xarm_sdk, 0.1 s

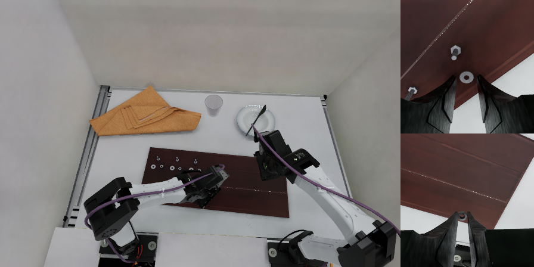R 243 -173 159, 41 12 -90, 30 -96 0, 12. L 183 41 25, 29 -29 -91, -70 -71 1, 32. Camera -102 37 995, 51 3 -86, 5 -100 0
right.set_servo_cartesian([243.3, -172.6, 159.3, 179.8, -25.4, 17.3])
right.set_gripper_position(111)
left.set_servo_cartesian([182.6, 41.5, 25.3, 179.5, -24.1, -44.6])
left.set_gripper_position(282)

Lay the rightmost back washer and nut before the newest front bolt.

right.set_servo_cartesian([238.6, -156.0, 150.5, 179.8, -25.4, 20.2])
right.set_gripper_position(0)
left.set_servo_cartesian([184.0, 48.1, 54.0, 179.5, -23.9, -43.6])
left.set_gripper_position(287)
